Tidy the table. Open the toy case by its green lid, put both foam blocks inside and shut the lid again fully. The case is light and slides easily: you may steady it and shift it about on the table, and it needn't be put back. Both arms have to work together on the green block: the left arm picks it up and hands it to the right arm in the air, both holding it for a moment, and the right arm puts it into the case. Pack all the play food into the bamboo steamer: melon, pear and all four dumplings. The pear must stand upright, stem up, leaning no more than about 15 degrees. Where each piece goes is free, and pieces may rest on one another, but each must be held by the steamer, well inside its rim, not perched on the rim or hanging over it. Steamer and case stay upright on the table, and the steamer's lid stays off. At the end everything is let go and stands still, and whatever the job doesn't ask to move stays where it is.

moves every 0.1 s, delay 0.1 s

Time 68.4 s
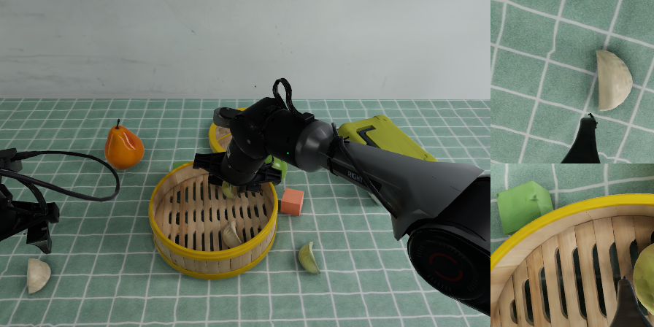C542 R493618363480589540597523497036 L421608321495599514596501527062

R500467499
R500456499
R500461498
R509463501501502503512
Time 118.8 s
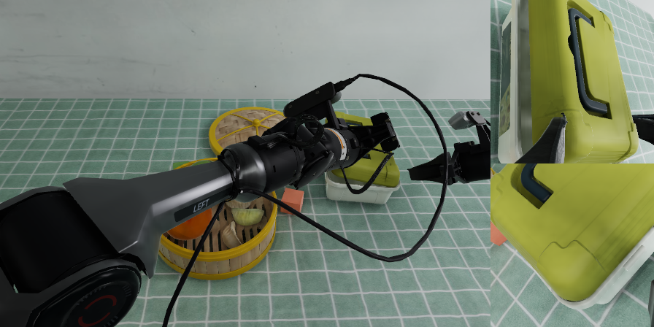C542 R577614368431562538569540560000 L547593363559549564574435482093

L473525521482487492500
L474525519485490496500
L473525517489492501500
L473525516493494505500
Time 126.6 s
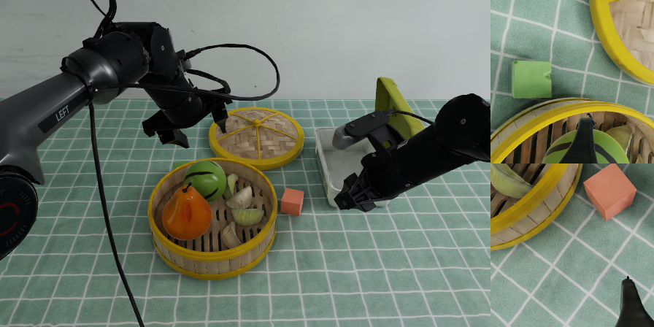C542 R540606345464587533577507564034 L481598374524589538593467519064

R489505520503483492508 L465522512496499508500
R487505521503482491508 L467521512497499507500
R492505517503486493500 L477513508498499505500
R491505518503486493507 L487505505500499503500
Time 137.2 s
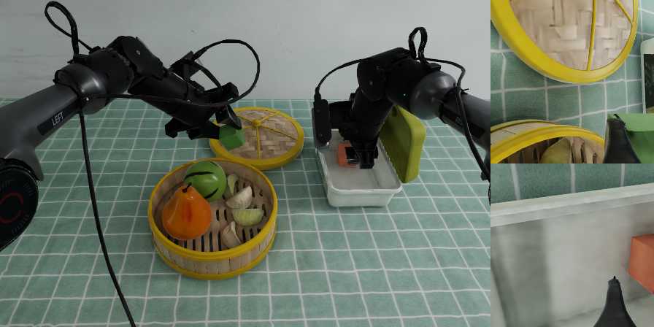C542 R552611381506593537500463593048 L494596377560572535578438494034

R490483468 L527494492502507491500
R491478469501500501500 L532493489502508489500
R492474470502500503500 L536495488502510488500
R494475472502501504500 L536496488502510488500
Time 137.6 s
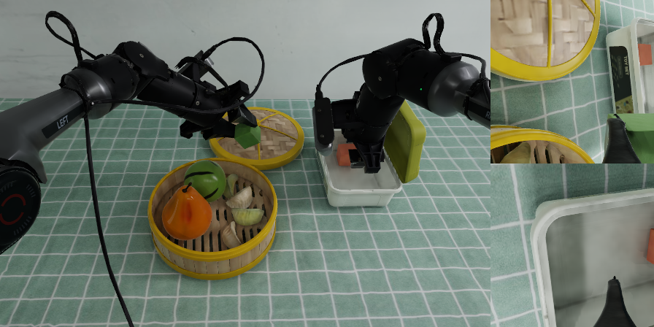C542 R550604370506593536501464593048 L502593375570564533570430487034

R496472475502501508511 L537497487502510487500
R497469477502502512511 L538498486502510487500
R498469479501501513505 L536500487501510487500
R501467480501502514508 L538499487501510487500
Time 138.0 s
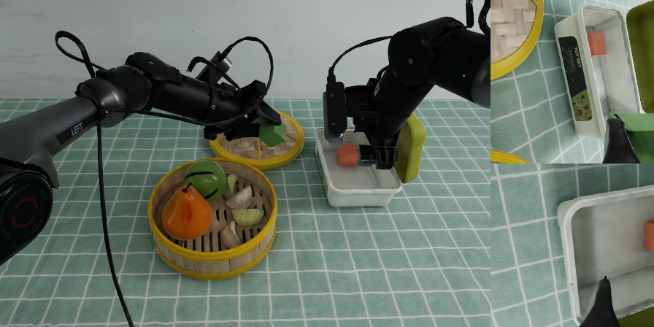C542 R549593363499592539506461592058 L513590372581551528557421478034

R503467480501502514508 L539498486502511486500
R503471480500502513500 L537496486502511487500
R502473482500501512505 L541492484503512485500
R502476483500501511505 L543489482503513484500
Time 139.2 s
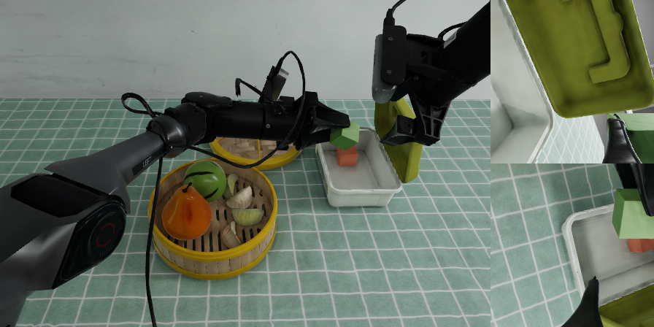C542 R551574354479588543519461590070 L540585365598516510519409463034

R499502499 L514496489501506495500
L515497489501506495500
L514496489501507495500
L514497489501507495500
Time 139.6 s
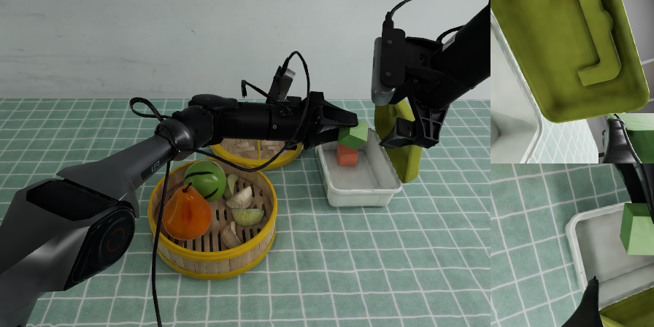C542 R551575354478588542519462590070 L543584365599512508514409461034

L512498489500506496500
L509499490499505497500
L507499491499504498500
L505499491499504498500
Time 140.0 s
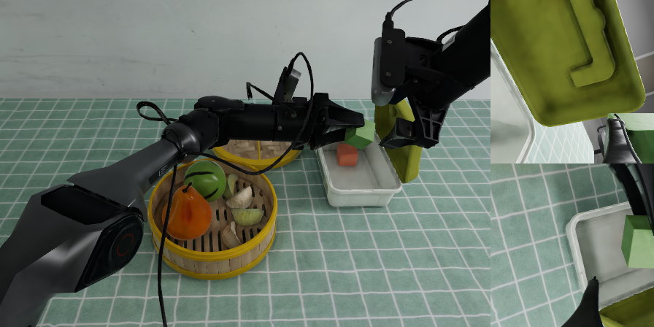C542 R551575354478588542519462590070 L545584364599509506511409460034

L505499491499504498500
L505499491499504499500
L505500493500503499500
L503500496
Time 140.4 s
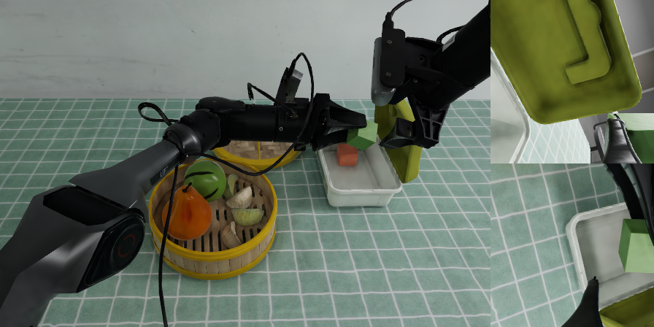C542 R551575354478588542519462590070 L546584363600508504509409460034

L501501498
hold
hold
hold
R498506505501501504500
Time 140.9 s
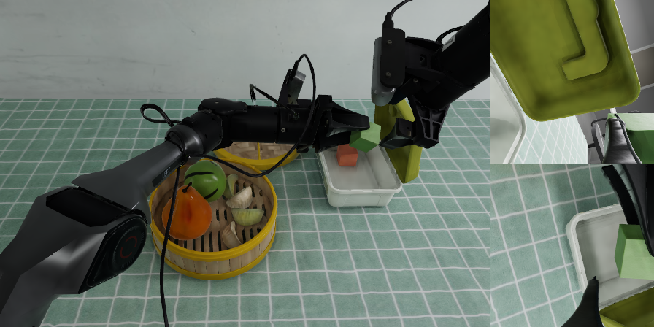C542 R551575354478588542519462590070 L547584362600507502508408460034

R495513511501501508500
R494518514502501508500
R494518514501501506500
R495520513500501504500
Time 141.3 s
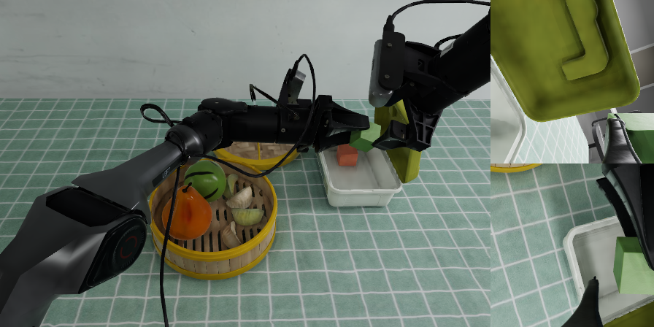C542 R549577355473586544522461590070 L547584362600507502508409460034

R497518511499501503500
R498516509
R498515508
R498514508
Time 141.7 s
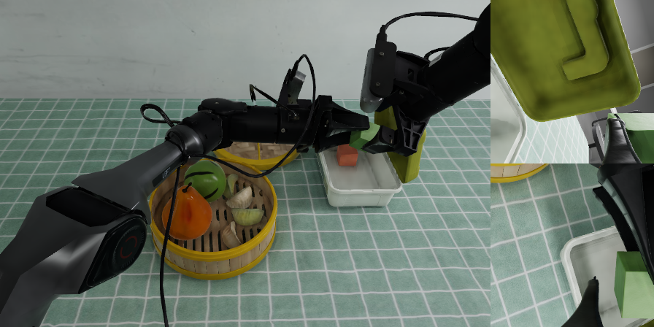C542 R547581358470584545524462589070 L547584362600507502508409460033

R498514507
R497515506
R497513505
R498510504499500500495
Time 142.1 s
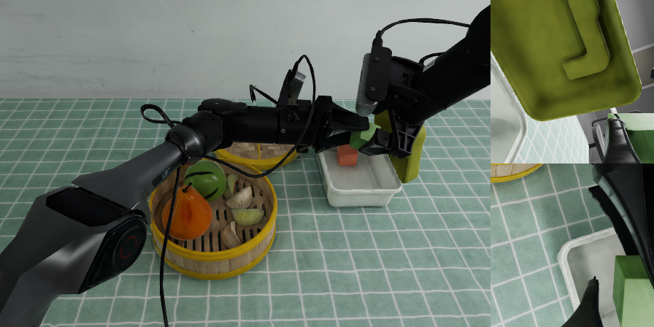C542 R547584360470584545525462589070 L547584362600507502508409460033

R499508503499500500495
R499507502499500500490
R499507502499500499490
R499507502498500499490
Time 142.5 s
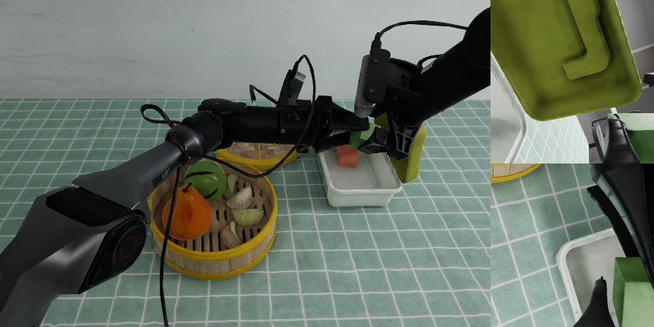C542 R547585361470584545526461589060 L547584362600507502508409460033

R499506501499499500490
R499503501499499499490
R499500500500499500490
R499500500500500500490
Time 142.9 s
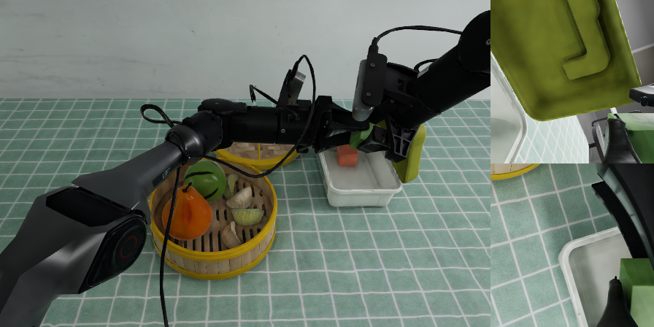C542 R547587361470585544525463589044 L547584362600507502508409460033

R500499500500500500490
R500499501500500500490
R500498501501500500490
R500498501501500500490
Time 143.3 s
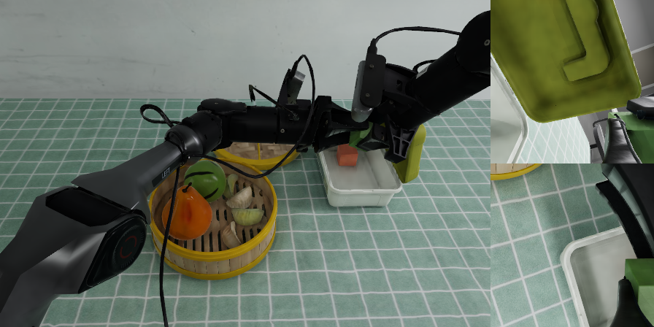C542 R547587361470585543525463589035 L546584362600507502508409459033

R500499500500500500490
R500499500500500500490
R500499500500500500495
R500499500500500500495
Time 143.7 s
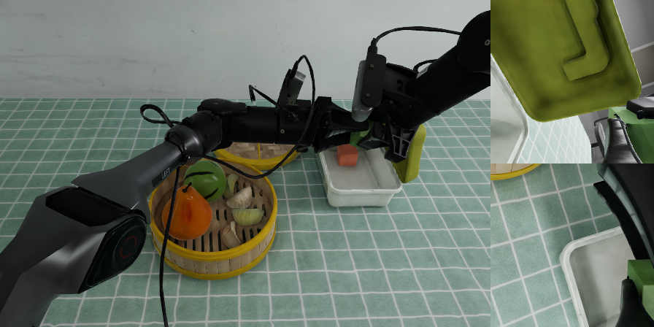C542 R547587361470585544525463589032 L546584362600507502508409458033

R500499500500500500495
R500499500500500500505
hold
hold
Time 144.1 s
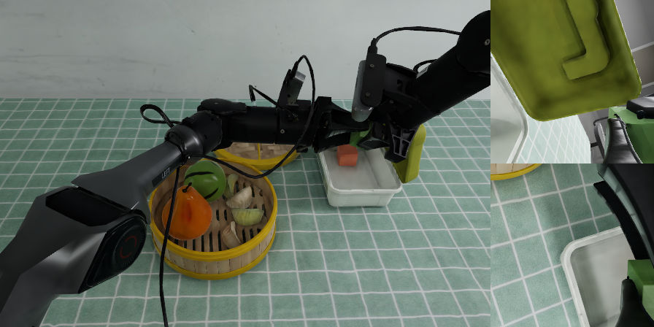C542 R547587361470585543525463590032 L546584362600507502508409459033

L500499501499500500522
L501499501499500500522
L500499501502500500512
L500500501505500500500
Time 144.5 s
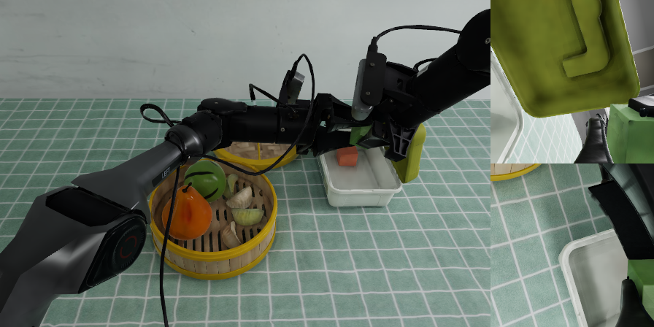C542 R547586361470585544525463589032 L546584362600507502507407465054

L500501500505500500500
L500501500504500500500
hold
hold
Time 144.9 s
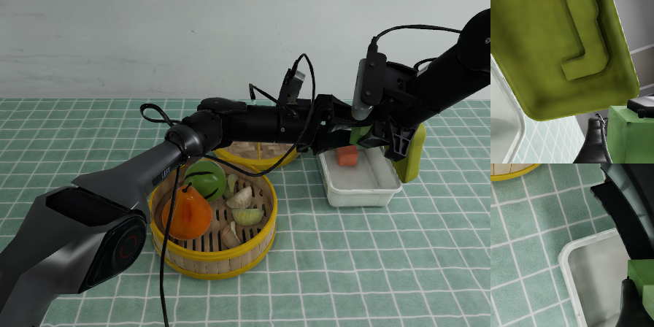C542 R547586361470585544525463589032 L546583362600507502508408461054

L488500500
L475499500
L464496498500499501500
L454492499
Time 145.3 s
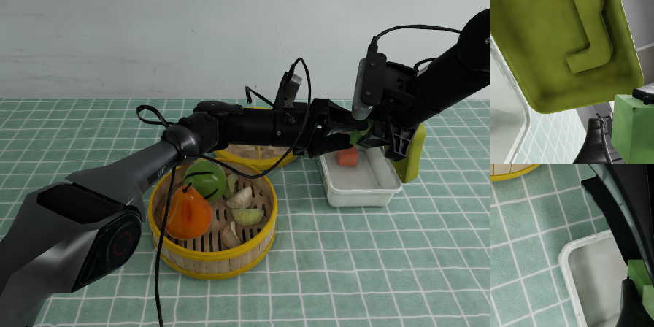C542 R547586361470585544525463589032 L543585361600508502509408461054

L451491499501498501500
R501503502500500497500 L452491496502497504505
R502506504499499495500 L453493493503495507505
R502508506499499493500 L455495491503495508500
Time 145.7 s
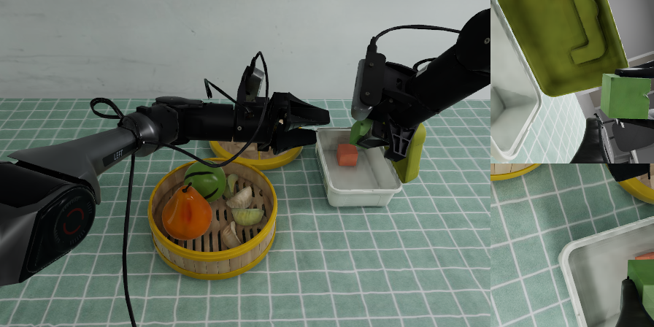C542 R547587361471585544524462589032 L528582361599511507513409461057

R504512510498499489500 L455497489504493512500
R505515513497499485500 L454499489504490514500
R505513512497499487500 L464501492503491513500
R507514512497500485500 L464501492504491513508
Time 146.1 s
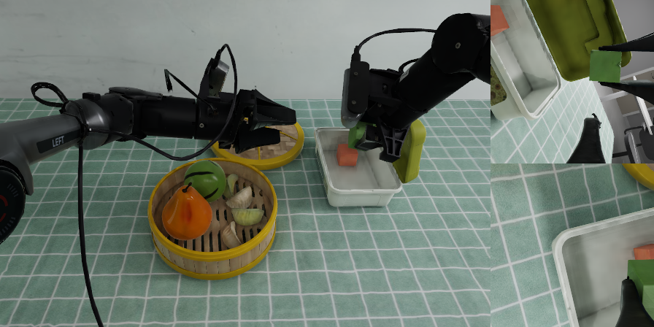C542 R548591364481589541516461591032 L514580358596523515527413459059

R508516514497499484500 L460502491504490515508
R506513512497500486500 L465503492503491513500
R508519514497500486500 L463502493503490513505
R509524516496500485500 L460502492503489514505
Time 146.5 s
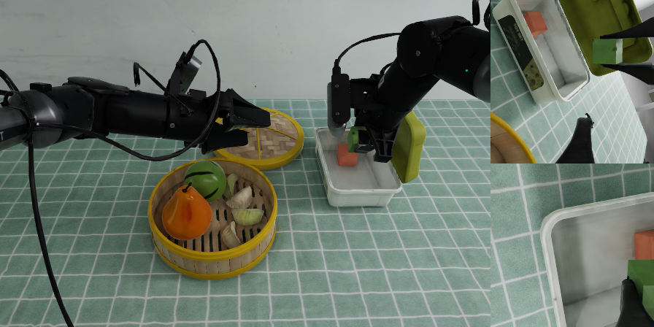C542 R549595368493592539508462592032 L504579355591534525542419458066

R509521514497499487500 L465502493502491512500
R509525512497500491500 L463502492502490513500
R508528512497501495500 L459502491502489514500
R507524511498501497500 L465503492501490512500
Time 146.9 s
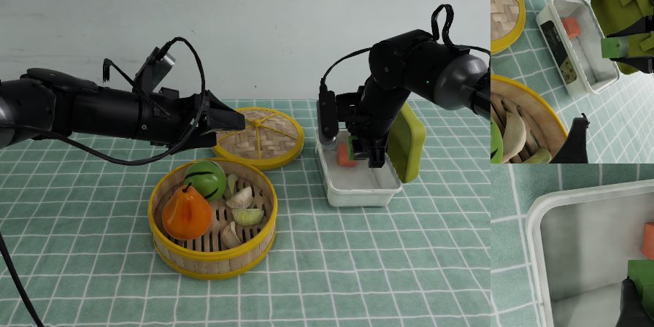C542 R551604372506594534501466594032 L492578352581545537558430459071

R507524511 L462502492502489513508
R507524512 L459503491502488514508
R507520511 L464503492502489512500
R508521508 L461502493502488513505
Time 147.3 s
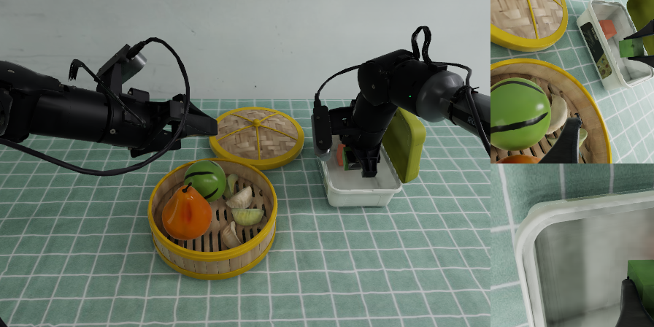C542 R551612375507594533500467594032 L481577349570555546571441463078

R508522506 L458502491502488514505
R508518505 L463502492501489512500
R507512504499502500517 L461502492502488512500
R507507503499502500517 L457503491502487514500
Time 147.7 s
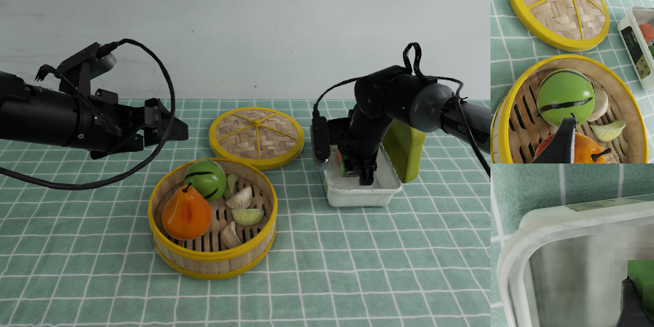C542 R552618376507594533500467594036 L470577347556562555582453469083

R506503502500502500509 L463503492502489512500
R505501502 L461502492503488513508
R505500502 L457501491503487514508
R505500503 L462501493502489511500
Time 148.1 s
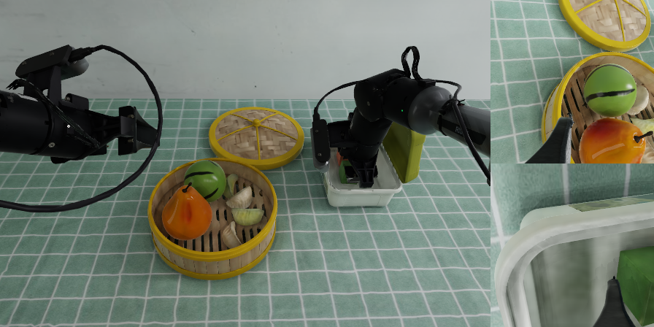C542 R552619376507594532500468595048 L459577344541567563591467476088

R503489500 L460500493503488512505
R501479497 L457501491504487514505
R499477497 L462500492503489511500
R497466493 L463500493503489511500
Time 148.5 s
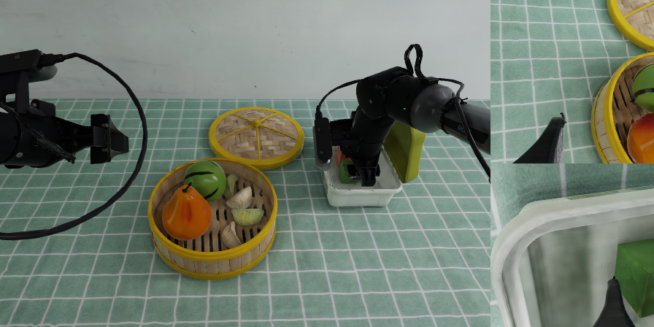C542 R553618376508594532501468595048 L447576341523569569597481486095

R494457490503500501500 L465500493503489511500
R493454487503500501500 L464500493503489511500
R493451489506499501500 L468499494503491510506
R495450491508499502500 L474499496503492507506
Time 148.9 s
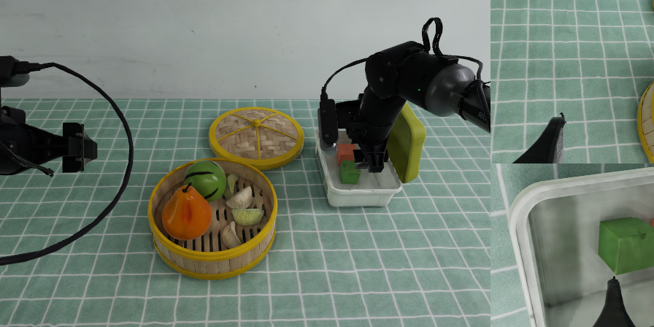C542 R553606374508594534502466594048 L437576339508569572600494495096

R499449493510500502500 L479499496503493506500
R500464494507500501500 L484500498502495504500
R502467495507500501500 L489500499502496502500
R504465497509500501500 L493500499
